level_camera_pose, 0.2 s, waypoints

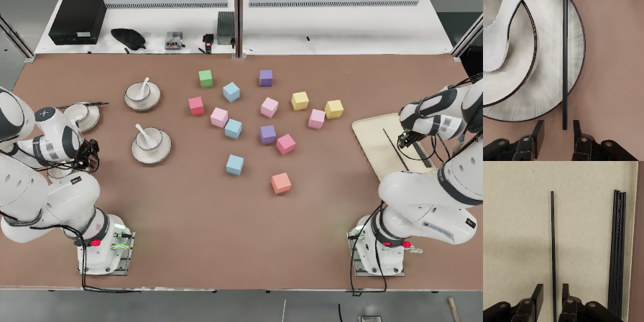R 721 1048 613, 2 100 0, 97 -2 24, 23. L -638 1073 539, -2 100 0, 40 0 92, 34. Camera 1119, 0 89 45, 100 0 0
R680762403502600500597498524023 L340768385498600500540500592034

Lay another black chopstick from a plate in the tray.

R680761403500600500597500525024 L339771387500600501540499592025
